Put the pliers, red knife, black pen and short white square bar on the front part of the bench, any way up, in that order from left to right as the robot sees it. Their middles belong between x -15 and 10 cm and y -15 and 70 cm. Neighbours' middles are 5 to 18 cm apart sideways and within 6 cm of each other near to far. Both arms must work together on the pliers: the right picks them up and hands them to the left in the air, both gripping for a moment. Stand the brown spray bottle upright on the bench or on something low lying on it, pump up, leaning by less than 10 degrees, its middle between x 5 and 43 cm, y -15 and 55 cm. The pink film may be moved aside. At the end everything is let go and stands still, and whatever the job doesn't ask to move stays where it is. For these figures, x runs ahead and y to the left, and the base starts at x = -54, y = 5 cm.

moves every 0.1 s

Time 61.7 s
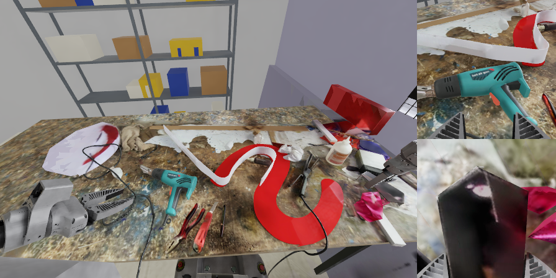C538 R681650350505598517404509473078e620541284 L427613323548560564580500440050e392527186 E500539

hold
R499498501
R500496501
R500494500
R501493500
R502493502
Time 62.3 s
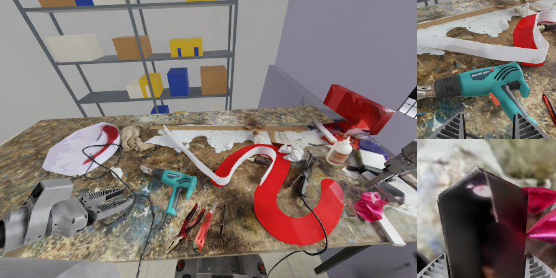C538 R680649349504598517404508473078e621538283 L427613323548560564580500440050e392527186 E500539

R503494501501497499500
R504494500501495498500
R503494504503492498500
R502495506503490498500
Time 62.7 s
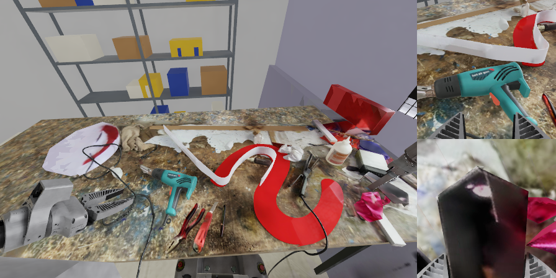C538 R682648348505598518406510467078e624534280 L427613323548560564580500440050e392527186 E500539

R502496505503490497500
R503496505504489497500
R501495508505489498500
R502495508504489498500
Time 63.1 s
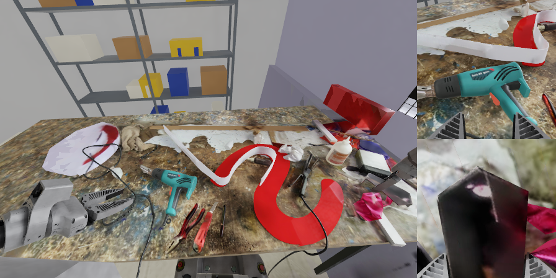C538 R683649347505598521411514457078e626531276 L427613323548560564580500440050e392527186 E500539

R502495508503490498500
R502496507503491498500
R500496507503494498500
R500495509502497499500
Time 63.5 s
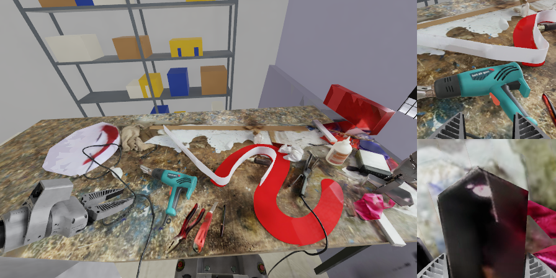C538 R684649346505597524416517449078e627531273 L427613323548560564580500440050e392527186 E500539

R499494510
R499495510
R498496509
R498496509
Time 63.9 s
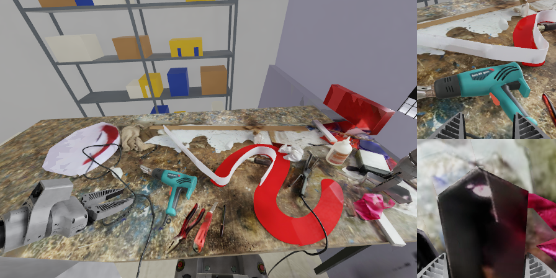C538 R684648348505597525416517448078e627531273 L427613323548560564580500440050e392527186 E500539

R501498503
hold
hold
hold
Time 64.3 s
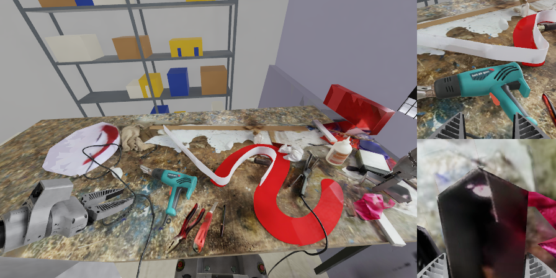C538 R684648349505597525417518447078e627531273 L427613323548560564580500440050e392527186 E500539

R501500500500500500516
R500500500500500500516
R500500500500500500511
hold
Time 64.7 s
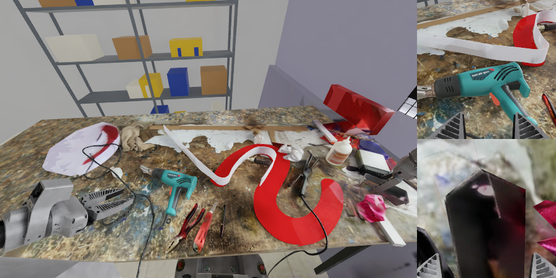C538 R684648349505597525417518447092e627531273 L427613323548560564580500440050e392527186 E500539

hold
hold
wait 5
R500491499
R500482497
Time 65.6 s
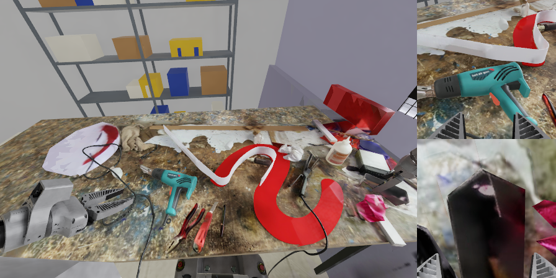C538 R684646348505597525417518447093e627529272 L427613323548560564580500440050e392527186 E500539

R499468493
R498458492500501500500
R487463484497512500492
R477474474493521499492
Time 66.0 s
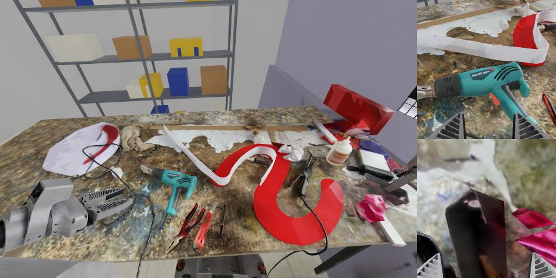C538 R682634339509598518412516455087e630520265 L427613323548560564580500440050e392527186 E500539

R472483469490524499487e502492489
R471489466489525499492e499500501
R474499454486526500489
R472499454486526502493
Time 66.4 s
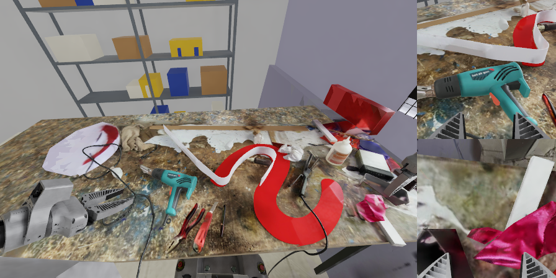C538 R668629325511599499401511488070e630518265 L427613323548560564580500440050e392527186 E500539

R475503453486525502489
R477508451486524503493
R483521456488517503493e497505509
R489531461491512502500e499507504
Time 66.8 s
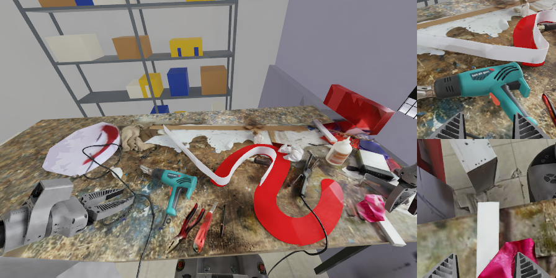C538 R657633309502598482401506516058e629520269 L427613323548560564580500440050e392527186 E500539

R496526479496506500500
R499522488
R499513494
R499506497e500497500
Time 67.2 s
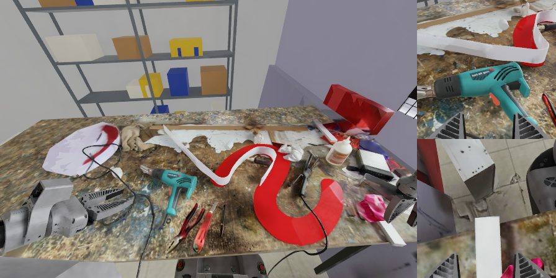C538 R656639304502598479402506519057e629522269 L427613323548560564580500440050e392527186 E500539

R498502500e500496501
R499499505
R499500504
R499500502
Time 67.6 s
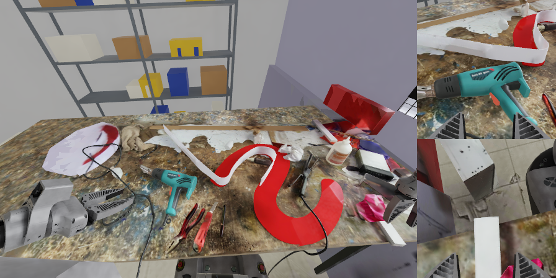C538 R656640304502598479402506519057e629521269 L427613323548560564580500440050e392527186 E500539

hold
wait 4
R498507497500498501500
R497513493500496501500
R499517491
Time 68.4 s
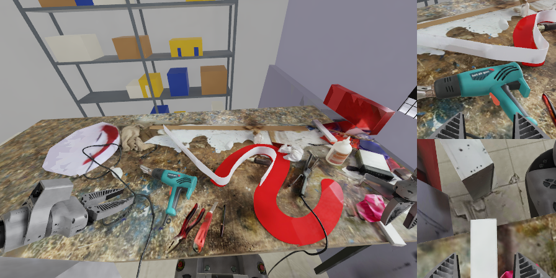C538 R655643303501598480401505516057e629522268 L427613323548560564580500440050e392527186 E500539

R500518492
R500519493
R500518495
R501516495
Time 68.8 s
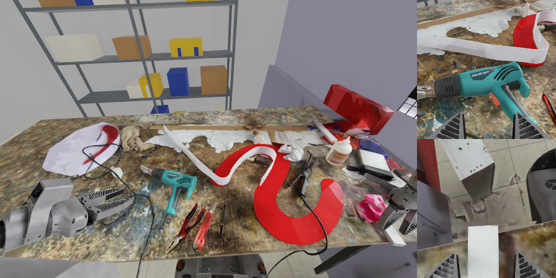C538 R655650301501598479401505516057e629524268 L427613323548560564580500440050e392527186 E500539

R502514496
R502509497
R502503498
R501500500500500500460
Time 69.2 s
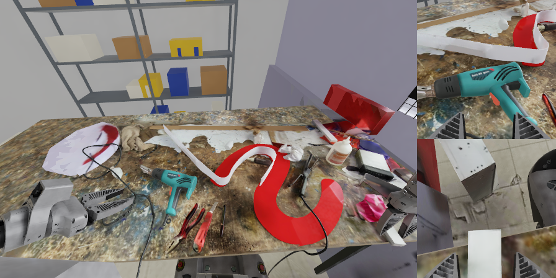C538 R655653300501598479401505516047e629525268 L427613323548560564580500440050e392527186 E500539

R501500501500500500460
R501500500500500499463
R502499498500500499467
R500499498500500500467
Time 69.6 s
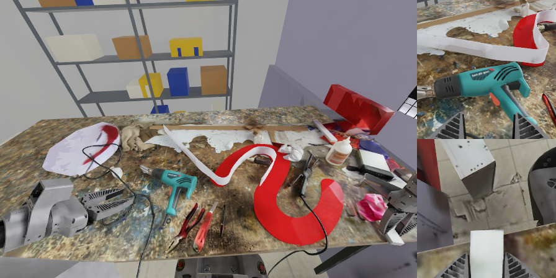C538 R655652301502598480401505516034e629525268 L427613323548560564580500440050e392527186 E500539

R501498498499500500467e499497503
R501496491e500495500
R499493490498500500490
R497493486497500501490
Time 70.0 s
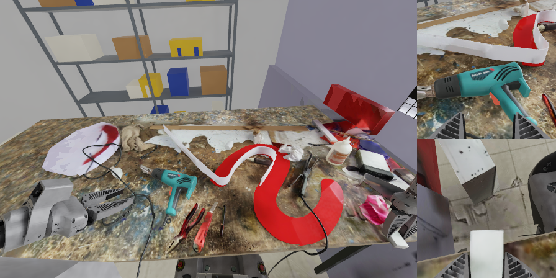C538 R654651297501597478401505516034e629523266 L427613323548560564580500440050e392527186 E500539

R498494477496500500490
R499495478496500500490
R499495483497500500490
R500497490
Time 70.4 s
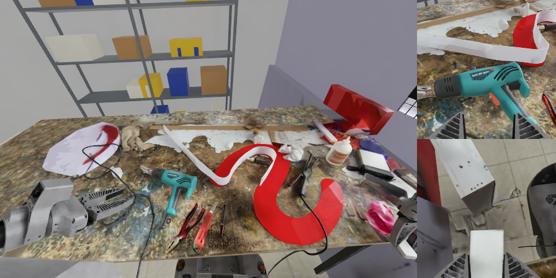C538 R653649290501597474401505516034e630523263 L427613323548560564580500440050e392527186 E500539

R501498496
R502499497
R502499497
R502499497
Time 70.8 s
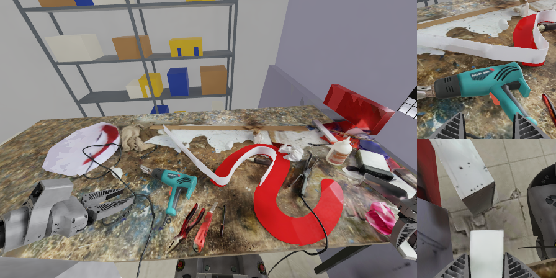C538 R653649290501596474401505516034e630523263 L427613323548560564580500440050e392527186 E500539

R502499498
hold
hold
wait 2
R498501506501500500490
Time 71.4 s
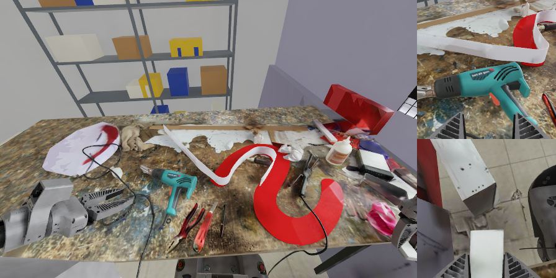C538 R653649290501596473401506516034e630523263 L427613323548560564580500440050e392527186 E500539

R496503511503500500490
R494505516504500500490
R493506519505500500490
R495507516504500500490
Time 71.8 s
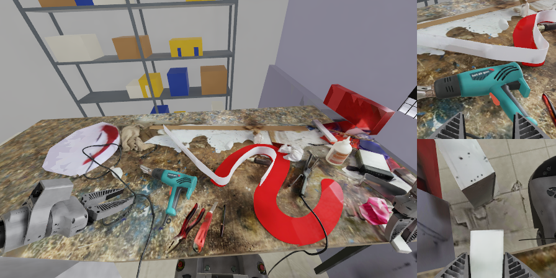C538 R652650295502597478401506516034e630523263 L427613323548560564580500440050e392527186 E500539

R496507512
R498505506501500500520
R499503503500500500520
R498502503501500501519
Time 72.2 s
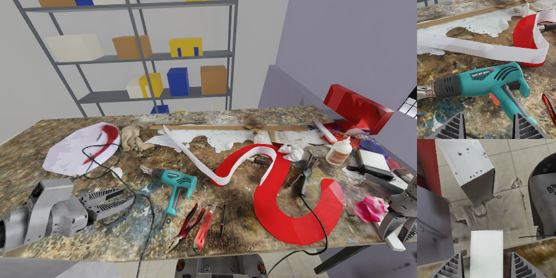C538 R652652297502598478401506516050e630524264 L427613323548560564580500440050e392527186 E500539

R498501503501500501505
R500501503
R499501502
hold
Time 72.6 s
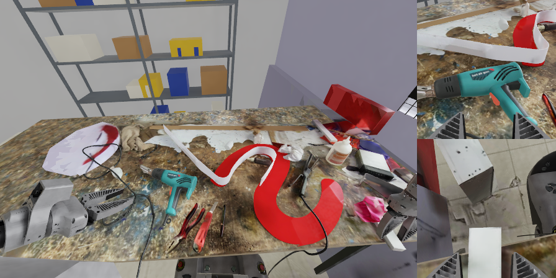C538 R652652297502598479401505515052e630523264 L427613323548560564580500440050e392527186 E500539

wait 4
R500490500
R500480500
R500464501
R500454502
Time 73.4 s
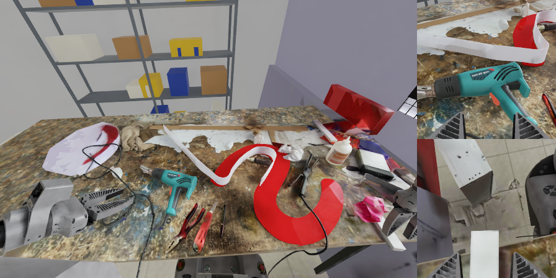C538 R651643297502598478401505516052e630522262 L427613323548560564580500440050e392527186 E500539

R501462515503511499512
R502474525506521498512
R507488525506526497519
R508495526506528497515e501497498
